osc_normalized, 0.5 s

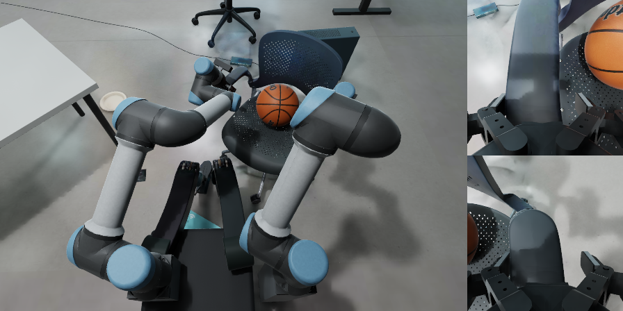R 655 -520 642, 30 -21 -93, -58 -82 0, 85. L 883 -24 628, 42 -33 -85, -62 -78 0, 85. Camera -123 -32 1622, 51 -2 -86, -3 -100 0

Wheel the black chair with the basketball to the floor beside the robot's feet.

[-0.150, -0.097, 0.010, -0.011, -0.009, -0.015, -1.00, -0.071, -0.142, -0.009, 0.000, 0.014, -0.021, -1.00]
